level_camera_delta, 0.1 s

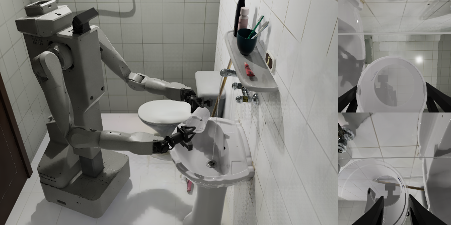R 135 1092 1419, 84 -6 53, 3 100 6, 33. L 187 1056 1537, 30 0 -95, 0 -100 0, 86. Camera 1368, 0 56 83, 100 0 0

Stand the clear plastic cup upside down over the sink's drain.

R478505481499501502501 L504515492518500495493
